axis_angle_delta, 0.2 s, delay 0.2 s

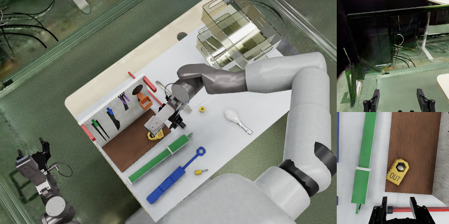R 363 -171 77, 3 28 -96, 99 11 7, 42. L 577 246 120, 95 -13 -27, -14 -99 -3, 70. Camera 109 34 1206, 23 -20 -95, -64 -77 0

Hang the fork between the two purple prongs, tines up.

right position: 2.2 -2.1 -0.4; rotation: -0.18 -0.14 0.97 16.1; gripper: 4.2
